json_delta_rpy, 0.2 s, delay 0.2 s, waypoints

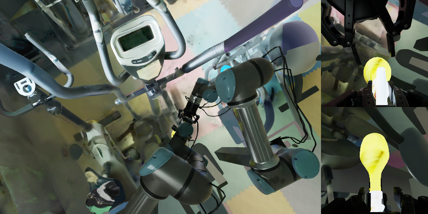R 395 -131 705, -52 70 -50, -80 -60 1, 57. L 360 -76 707, -1 1 -100, -92 -40 0, 32. Camera 359 74 2074, 16 -10 -98, -52 -85 0

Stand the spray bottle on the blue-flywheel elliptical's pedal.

{"right": {"position": {"x": -0.7, "y": 0.2, "z": -0.3}, "rotation": {"roll": 0.2, "pitch": -0.1, "yaw": -0.2}, "grip": 0.66}, "left": {"position": {"x": 2.4, "y": -6.0, "z": 6.3}, "rotation": {"roll": -0.3, "pitch": 0.0, "yaw": 1.2}, "grip": 0.00}}
